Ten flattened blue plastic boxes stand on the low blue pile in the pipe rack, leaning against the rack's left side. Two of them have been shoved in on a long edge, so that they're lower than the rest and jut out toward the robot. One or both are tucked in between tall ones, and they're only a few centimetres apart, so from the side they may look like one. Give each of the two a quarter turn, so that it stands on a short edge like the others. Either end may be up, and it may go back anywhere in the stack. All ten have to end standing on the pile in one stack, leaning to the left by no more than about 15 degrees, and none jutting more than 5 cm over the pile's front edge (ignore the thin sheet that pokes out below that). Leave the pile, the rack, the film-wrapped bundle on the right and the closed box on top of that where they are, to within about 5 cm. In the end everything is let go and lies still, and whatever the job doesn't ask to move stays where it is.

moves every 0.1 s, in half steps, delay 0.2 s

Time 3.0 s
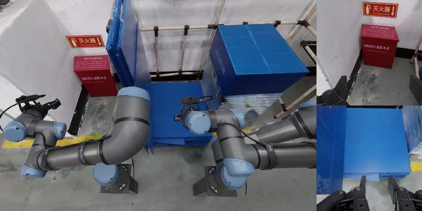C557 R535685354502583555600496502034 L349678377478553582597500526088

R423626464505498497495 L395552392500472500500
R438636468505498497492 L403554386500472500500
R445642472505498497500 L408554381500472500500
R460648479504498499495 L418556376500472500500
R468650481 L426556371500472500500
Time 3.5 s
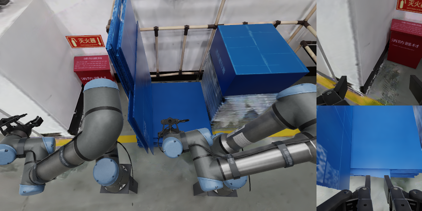C557 R514715345503581559600494503020 L321691351459552574587500549088

R483650485504500499500 L437560368500472500500
R490652485 L442562366500472500500
R497652489505498497500 L452572366500472500500
R499654489 L458576368500472500500
R503654490 L470582386500476500500
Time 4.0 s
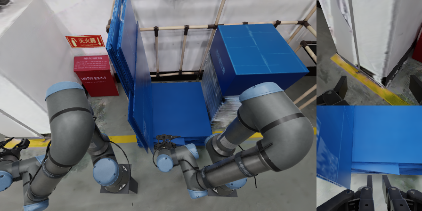C557 R509750341503579561600493503017 L305704321443552563574501567088

R501654490503500497500 L478584400500480500500
R503654490 L490572439501488498500
R501654490505498497500 L495558465500494500500
R500642492 L498530491
R498630491 L499516496
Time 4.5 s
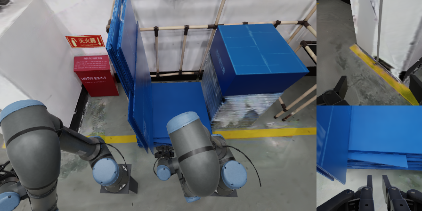C557 R509785339504578563600491504017 L300722299434552553563501578088

R500594494
R502566494
R499530498
R499514498
hold
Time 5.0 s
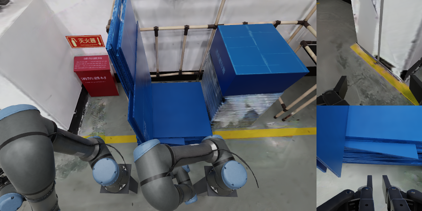C557 R509807338504577564599491505017 L299724298433552553563501578088

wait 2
R484514500
R466528501
R435556503
R418572504
R403584504
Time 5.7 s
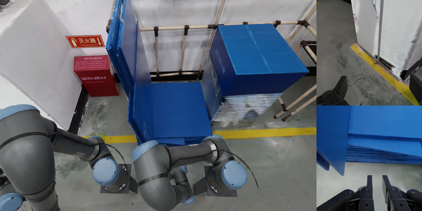C557 R505812337504577564599491505017 L299725298433552553563501578088

R405582505
R426564504
R447546504
R476520504
R489510503
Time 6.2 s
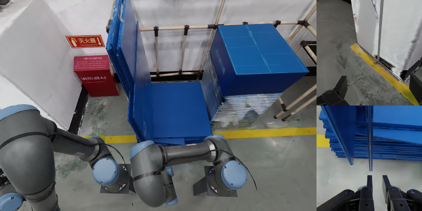C557 R486828338504577564600491505017 L299725298433552553563501578088

hold
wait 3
R503514511509500498500
R505530520516498500500
R507548533525498501500
R508556540527496501500
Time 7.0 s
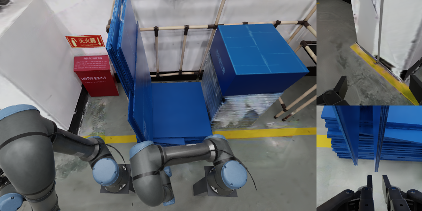C557 R483832339504575566599491505017 L299725298433552553563501578088

R507550543520498502500
R505540541514498502500
R501530542508500500500
R501528542506500500500
R501522540
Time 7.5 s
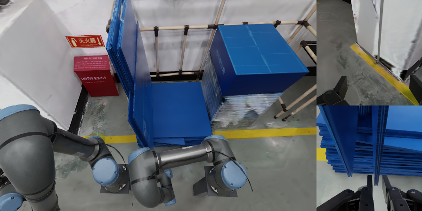C557 R485843348502564577599491505017 L299725298433552553563501578088

R501520534502500501500
R500512521502500501484
R499506510502500501484
R501500502500500500484
R499500502500500500492
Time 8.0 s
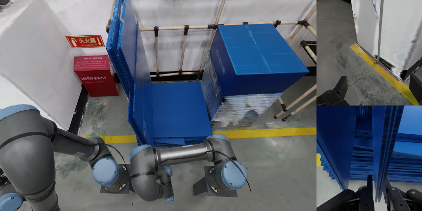C557 R485847356502562579599491505017 L299725298433552553563501578088

R502500501500500500492
R500500500500500500492
R500484494498500499492
R499466487494500498492
R496442478490500499492
R489432472487500501492
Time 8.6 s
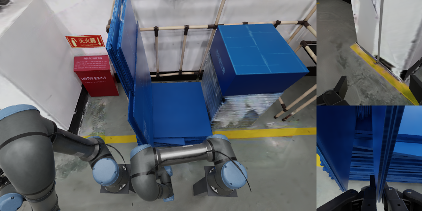C557 R485846356502562579599490505009 L299725298433552553563501578088

R488428468487502501492
R489430464487502501492
R492432460487502501492
R493432457487500501492
R491432456487500501492
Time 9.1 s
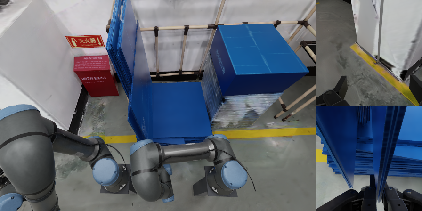C557 R484832349504569572599490504009 L299725298433552553563501578088

R492430454487500501492
R492426454489500501492
R491422452490500499492
R491416450490502499492
R490410447487502501492
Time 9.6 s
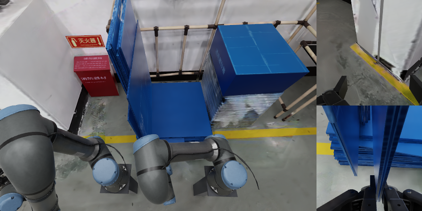C557 R483816340504575566599490505009 L299725298433552553563501578088

R490402445487502501492
R489394443485500500492
R489384441485500500492
R489376441483502501492
R487368440483502501492
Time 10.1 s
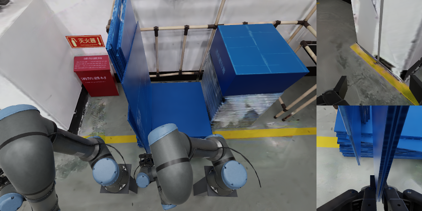C557 R482794328506581558599490505009 L299725298433552553563501578088

R487364442481502501492
R486362446482500499492
R487360451482502499492
R486358454482502499492
R485358456481502501492
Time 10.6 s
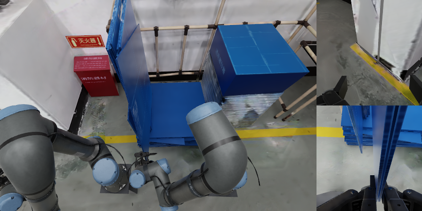C557 R480765316507588546599490505009 L299725298433552553563501578088

R485356465483500501492
R485356471485500502492
R485352479493500502492
R486352484500500500492
R485352494506500502492
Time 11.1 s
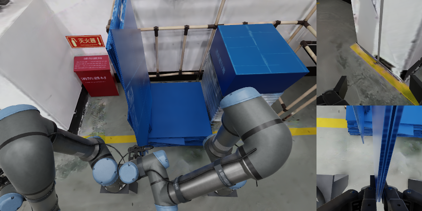C557 R477733308507593535599490505009 L299725298433552553563501578088

R485352500508500502492
R484356520514498502492
R484358537518498501491
R483366560522498502492
R485370570522498504492
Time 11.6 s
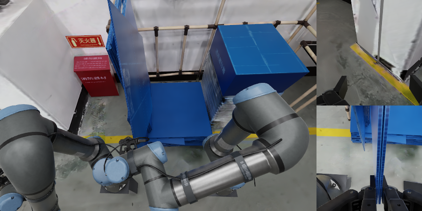C557 R473700309507591541599490505009 L299725298433552553563501578088

R485376583522498502491
R484380589520498502492
R485382591520498502492
R486384589520498502492
R485384591520498502492
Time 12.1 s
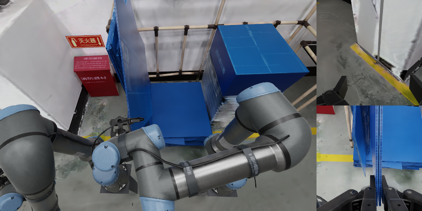C557 R470674324506583555599490504009 L299725298433552553563501578088

R484388595520498502491
R487404592516498500492
R488418588515498500491
R492444566510498501492
R495460548508498500492
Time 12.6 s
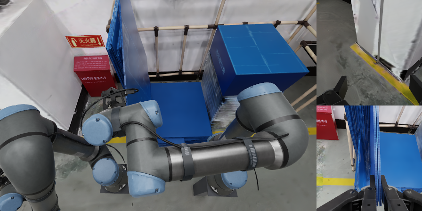C557 R467648345504574567599491505009 L299725298433552553563501578088

R498482522
R497490510
hold
hold
hold
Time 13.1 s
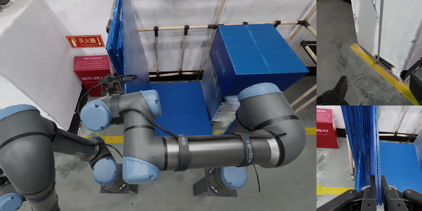C557 R465640355503570571599490505009 L299725298433552553563501578088

hold
R500492516498500501492
R499488535
R495482563496502501492
R494480575496502499492
R493478585494502500492
R495480584494500500492
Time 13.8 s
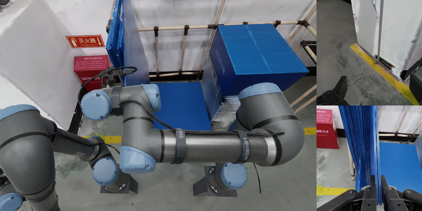C557 R465638363503571570599491505009 L299725298433552553563501578088

R495482586494500500492
R495484586
R495486578496500499492
R496490567496500501492
R496492553
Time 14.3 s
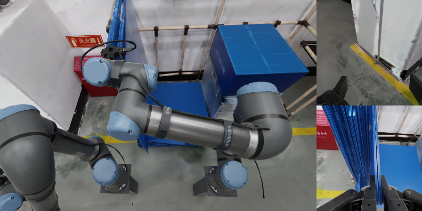C557 R464634382504574567599490505009 L299725298433552553563501578088

R497494547496500501492
R497492534
R498490529
R498488514
R498486508
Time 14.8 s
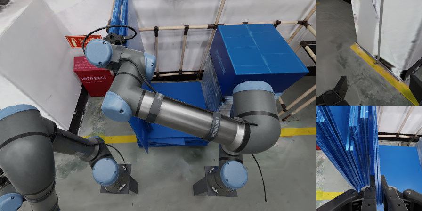C557 R463632393504576565599491505009 L299725298433552553563501578088

R499494496
R501502490
R503506490500500500514
R502502494500500500508
R502498499500500500508
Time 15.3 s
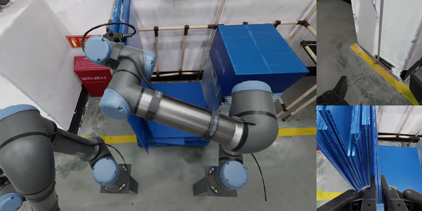C557 R462631393504576565599491505009 L299725298433552553563501578088

hold
hold
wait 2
R501490482
R501482467
R503476430
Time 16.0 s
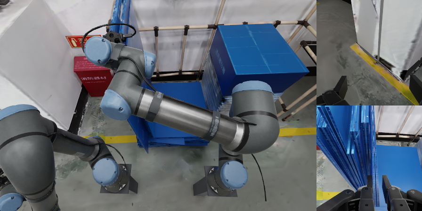C557 R463631393504576565599491505017 L299725298433552553563501578088

R507478407
R518524389
R530570392
R539606399
R537610402
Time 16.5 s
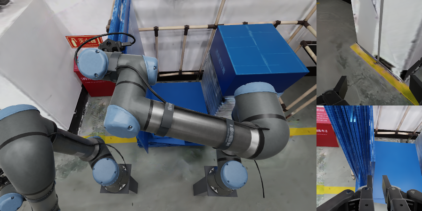C557 R465631375504576565599491505017 L299725298433552553563501578088

R535618412
R534620414
R533628426
R531632434
R528640450
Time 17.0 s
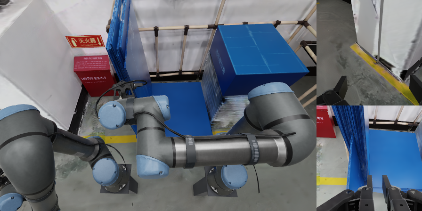C557 R473657354504576565599491505017 L299725298433552553563501578088

R526642458
R524646467
R520648472
R520650481
R518652486
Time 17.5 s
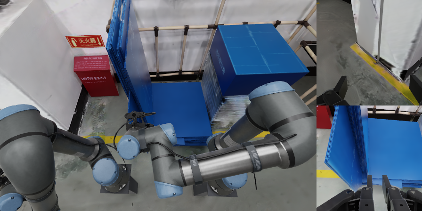C557 R480689343504576565599491505017 L299725298433552553563501578088

R517652492
R516654496
R515654498
R515654500
R515654500
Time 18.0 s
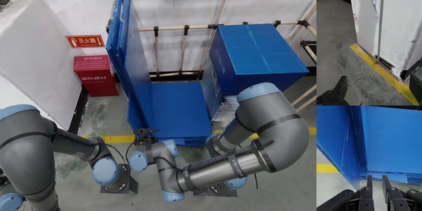C557 R483723341503576565599491505017 L299725298433552553563501578088

R516654500
R516654500
R516654500
R516654500
R516654500
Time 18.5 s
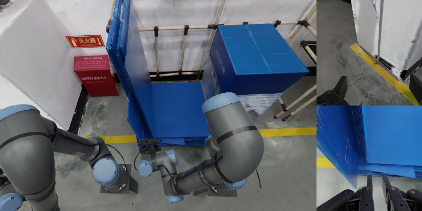C557 R486758341503576565599491505017 L299725298433552553563501578088

R516654500
R516654500
R511654499
R506654500
R481648501
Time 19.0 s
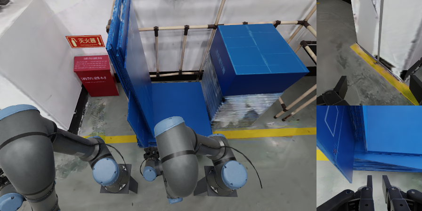C557 R490793341504576565599491505017 L299725298433552553563501578088

R460644501
R429610501
R415584499
R425548500
R448536502
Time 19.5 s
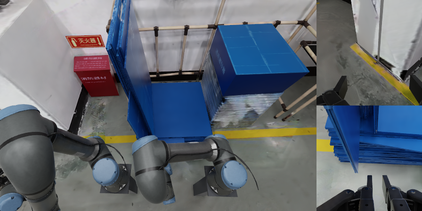C557 R481823341503576565599491505017 L299725298433552553563501578088

R479516502
R493508502
R503502503
R503502503
R503502503
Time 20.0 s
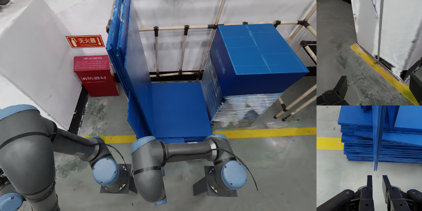C557 R472829340504576565599491505017 L299725298433552553563501578088

R504502501
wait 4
R501518511506500500500
R502534521515500500500
R502556536522498502500
R503564542527498501500
R502560544520498502500
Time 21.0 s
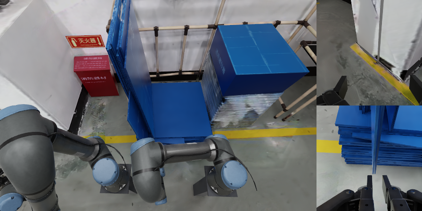C557 R473833343504572569599490505017 L299725298433552553563501578088

R499546541515498500500
R501532542508498500500
R500530544506500500500
R501524542
R498522537502500501500
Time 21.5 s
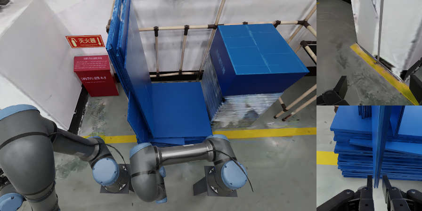C557 R473844353502563578599490505017 L299725298433552553563501578088

R498512522502500501483
R499506510502500501483
R499500502500500500484
R500500500500500500492
R500500500500500500492
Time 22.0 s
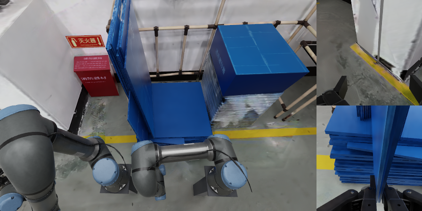C557 R473847359502561579599490504009 L299725298433552553563501578088

R500500500500500500492
R498486491498500501492
R497470482496498501492
R494448469491498502492
R489438464489498503492
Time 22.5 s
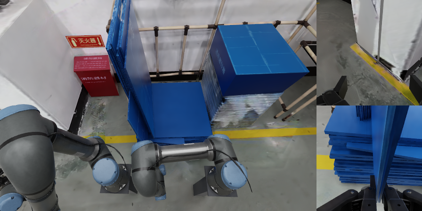C557 R474846358502562579599490505009 L299725298433552553563501578088

R490432460487500503492
R490432460487500503492
R490432460487498503492
R491432458487498503492
R491432458487498503492
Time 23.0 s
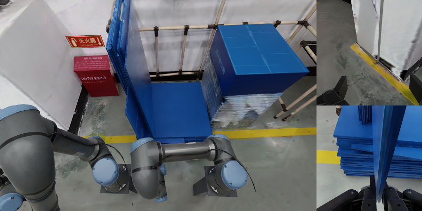C557 R473833351501569573599492506009 L299725298433552553563501578088

R491430458489498503492
R490426460489498503492
R491422458489498503492
R488414459487500503492
R488408459487500503492
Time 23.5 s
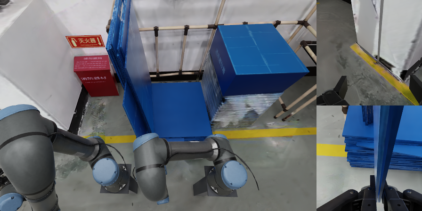C557 R472819343499574567599494508009 L299725298433552553563501578088

R487398459487502503492
R487392457487500501492
R487380457485502500492
R487372459483500501492
R485366456481502501492
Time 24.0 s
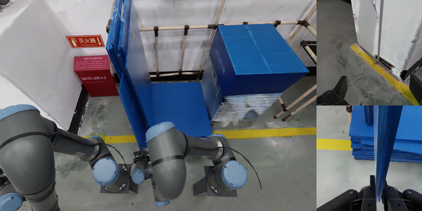C557 R470796333500581558600495508009 L299725298433552553563501578088

R486364454481502501492
R484362452481502501492
R484360452483502501492
R484360454482502499492
R483360456482504497492
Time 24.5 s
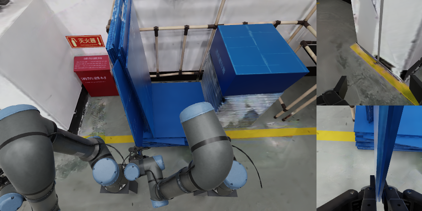C557 R468766324501589546600495507009 L299725298433552553563501578088

R484358460483504495492
R484358462485504494492
R484356475493502496492
R484354483499502496492
R485354494504500499492
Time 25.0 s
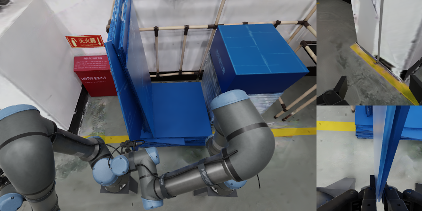C557 R465735314506594535599492505009 L299725298433552553563501578088

R482352497506500500492
R484356512512498503492
R481354522516498502492
R484362543520498503492
R483364555522498502492
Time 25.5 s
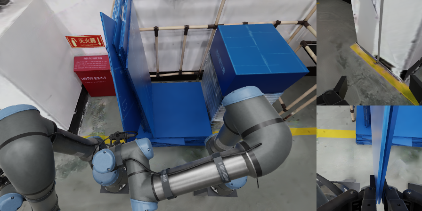C557 R462702315508591540599490505009 L299725298433552553563501578088

R485372570524498505492
R483374576522498502492
R484376581522498504492
R484374581522498502492
R486380581522498502491
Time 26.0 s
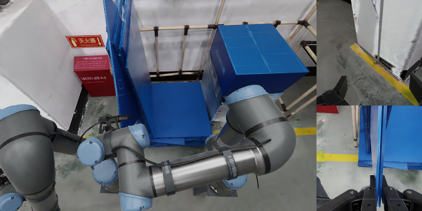C557 R458673329506583555599490505009 L299725298433552553563501578088

R485382583520498502492
R485398583518498501491
R486412579516498502492
R491440562510500501491
R494456544506500502492
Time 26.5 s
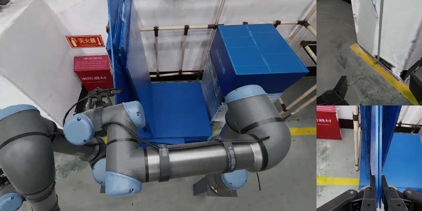C557 R455647347504573568599490505009 L299725298433552553563501578088

R497480520
R497490510
hold
hold
hold
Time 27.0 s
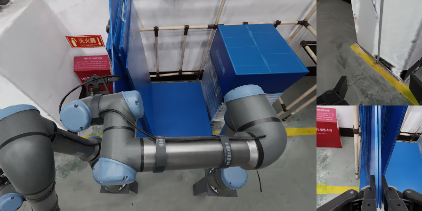C557 R454641354504571571599490505009 L299725298433552553563501578088

hold
R498488516
R496478530
R494464552498500499492
R492458564496500499492
R494456575494500500492
R494460575
